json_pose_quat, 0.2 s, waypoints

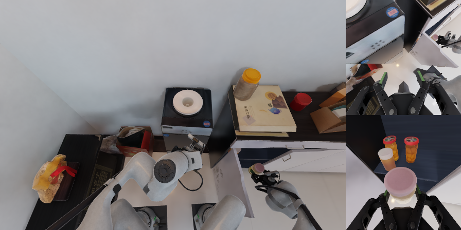R 281 -610 91, 83 16 -53, 17 -98 -4, 72. L 290 -88 528, 37 -31 -88, -65 -76 0, 86. Camera 75 -20 1305, 51 1 -86, -4 -100 -4
{"right": {"position": [0.281, -0.610, 0.091], "rotation": [0.058, -0.872, -0.065, -0.482], "gripper": 0.072}, "left": {"position": [0.290, -0.088, 0.528], "rotation": [0.085, 0.909, -0.334, 0.234], "gripper": 0.086}}

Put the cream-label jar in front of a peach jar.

{"right": {"position": [0.311, -0.609, 0.104], "rotation": [0.046, -0.858, -0.077, -0.506], "gripper": 0.031}, "left": {"rotation": [0.085, 0.910, -0.333, 0.233]}}
